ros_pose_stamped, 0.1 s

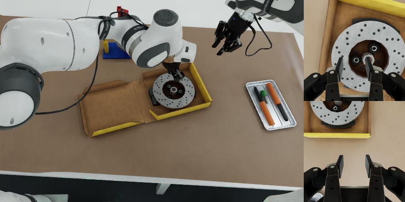R 627 -263 165, -14 33 -93, 94 35 -1, 42. L 537 -89 88, 14 -18 -97, -84 -55 -2, 44. Camera -9 7 837, 49 -1 -87, 4 -100 4
right_pose: {position: {x: 0.6268, y: -0.2627, z: 0.1648}, orientation: {x: -0.562, y: -0.807, z: -0.098, w: 0.152}}
right_gripper: {position: 0.0416}
left_pose: {position: {x: 0.5373, y: -0.0886, z: 0.0885}, orientation: {x: 0.873, y: -0.474, z: 0.103, w: 0.047}}
left_gripper: {position: 0.0439}

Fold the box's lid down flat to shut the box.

right_pose: {position: {x: 0.5896, y: -0.2320, z: 0.1640}, orientation: {x: -0.572, y: -0.801, z: -0.101, w: 0.141}}
right_gripper: {position: 0.0422}
left_pose: {position: {x: 0.5232, y: -0.0718, z: 0.1343}, orientation: {x: 0.873, y: -0.475, z: 0.095, w: 0.054}}
left_gripper: {position: 0.0398}
